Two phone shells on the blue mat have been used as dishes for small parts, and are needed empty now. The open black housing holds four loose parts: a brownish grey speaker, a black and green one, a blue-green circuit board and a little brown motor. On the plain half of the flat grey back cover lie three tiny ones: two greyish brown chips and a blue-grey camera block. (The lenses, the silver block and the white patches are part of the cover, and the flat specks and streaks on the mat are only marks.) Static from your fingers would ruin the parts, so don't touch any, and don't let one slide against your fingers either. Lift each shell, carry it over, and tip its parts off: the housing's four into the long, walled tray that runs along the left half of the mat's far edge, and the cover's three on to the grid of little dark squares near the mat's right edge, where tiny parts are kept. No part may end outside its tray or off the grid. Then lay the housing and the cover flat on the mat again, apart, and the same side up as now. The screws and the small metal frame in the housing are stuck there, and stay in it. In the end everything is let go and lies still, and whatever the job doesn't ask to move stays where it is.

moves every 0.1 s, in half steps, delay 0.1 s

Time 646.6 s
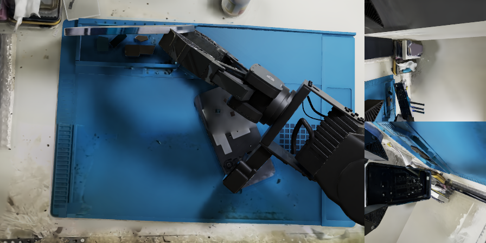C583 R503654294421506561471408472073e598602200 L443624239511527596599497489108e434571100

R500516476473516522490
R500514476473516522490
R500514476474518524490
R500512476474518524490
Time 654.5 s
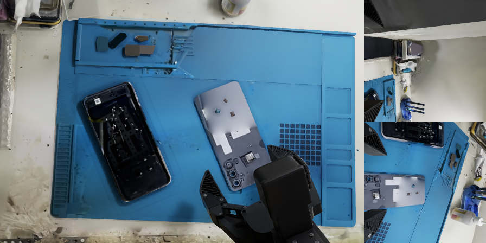C583 R530667254477580555592500538087e585612153 L443624239511527596599497489108e434571100

R512492510498502500500
R513492508
R508490513e513498516
R501494508e514498514
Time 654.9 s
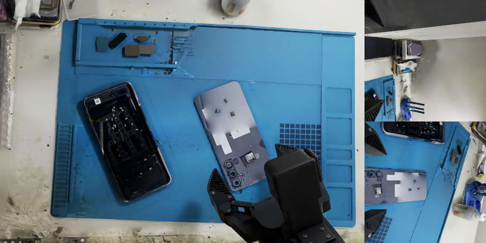C583 R531666255477581554593501538087e586612154 L443624239511527596599497489108e434571100

R503496508
R498496502
R498496502
R498496502
R498496502
R498496502
hold
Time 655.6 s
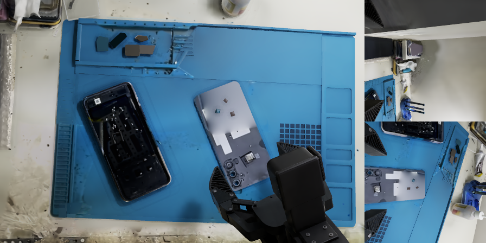C583 R532666255478581555593500538087e587611155 L443624239511527596599497489108e434571100

hold
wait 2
R500510500
R500520500504498501500
R501538496506498501500
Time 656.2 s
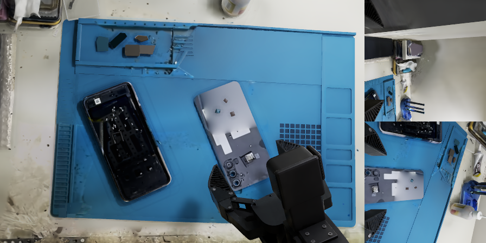C583 R532667257477578558593500538087e589610154 L443624239511527596599497489108e434571100

R504552487504498501500
R502540486
R504534487500500500500
R501530496
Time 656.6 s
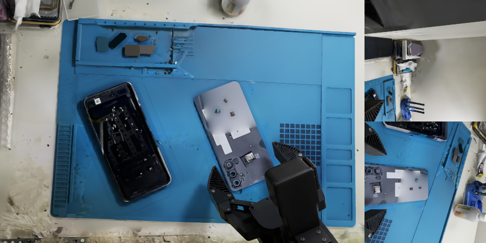C583 R532674256476576560592500538087e592608152 L443624239511527596599497489108e434571100

R500528490
R501516494
R501514496
R501510496500498500494
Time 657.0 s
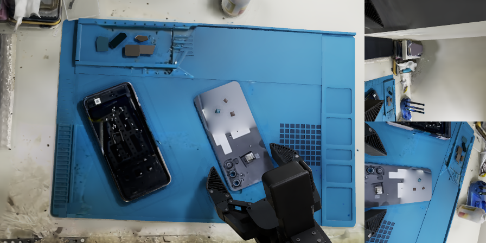C583 R532677256475576560592500538087e593608152 L443624239511527596599497489108e434571100

R501506496500498500494
R502506498500500500489
R501506496498500500489
R501506494498500500489
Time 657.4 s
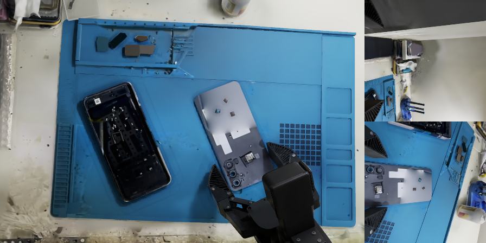C583 R532677256475576560592500539078e593608152 L443624239511527596599497489108e434571100

R503506495498500498489
R505508495498500498489
R505510495498500498489
R507510495498500498489
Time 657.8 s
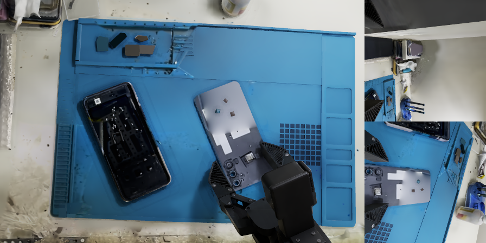C583 R531676256474576560592500539067e593608152 L443624239511527596599497489108e434571100

R507510493498500498489
R507510493498500498494
R507510493497500496494
R507502493497500496494
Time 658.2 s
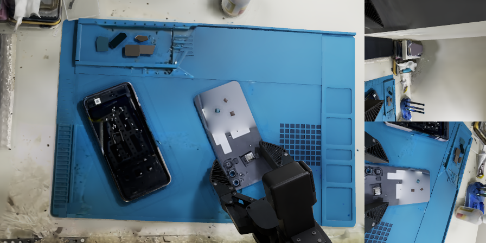C583 R531676256474576560592500539067e593608152 L443624239511527596599497489108e434571100

R507492493498500498504
R503486495
R500478500
R499482504
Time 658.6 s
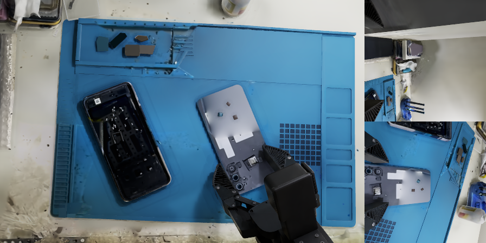C583 R532674255475577559592500539067e593607152 L443624239511527596599497489108e434571100

R499490504
R498494502
R498494500
R498494500
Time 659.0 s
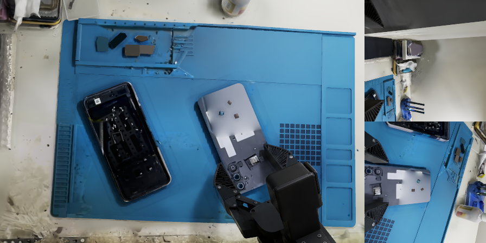C583 R532674255475577559592500539067e593607151 L443624239511527596599497489108e434571100

R498496502
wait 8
R503500495498504500490
R509500491
R518504475496510503490
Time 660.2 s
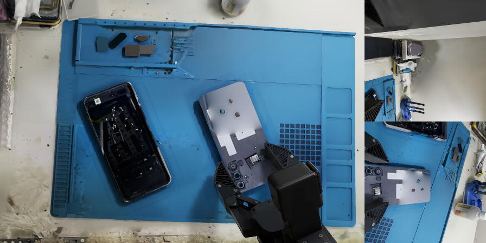C583 R533673255476577560593501536067e593606148 L443624239511527596599497489108e434571100

R527506463497514505490
R533506454495516505490
R537508450495518505490
R523506468496512503490
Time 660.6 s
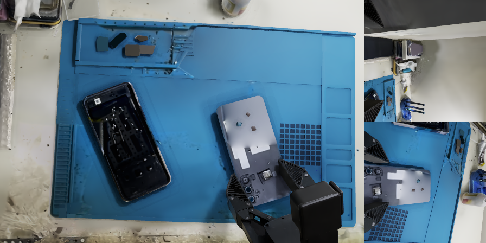C583 R539672248480576561596504526067e592604142 L443624239511527596599497489108e434571100

R519508469494508503490
R522502472497510505490
R524504470497510505490
R516506473495508507490
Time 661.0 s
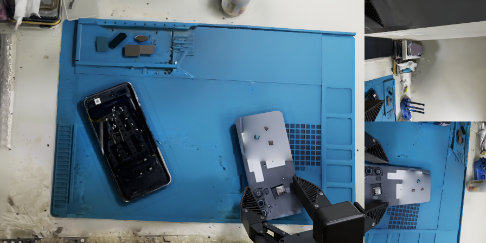C583 R543673244482577561598508519067e592600135 L443624239511527596599497489108e434571100

R515504477495508507490
R512502484497506505490
R506502489497502509490
R501502494496500515490
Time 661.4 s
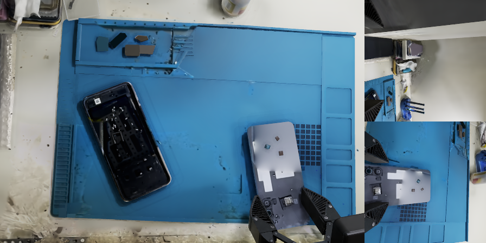C583 R545672241478577560598515515067e592597131 L443624239511527596599497489108e434571100

R507502495496502515490
R507502495496502513490
R505502493496500513490
R505502495496500515490
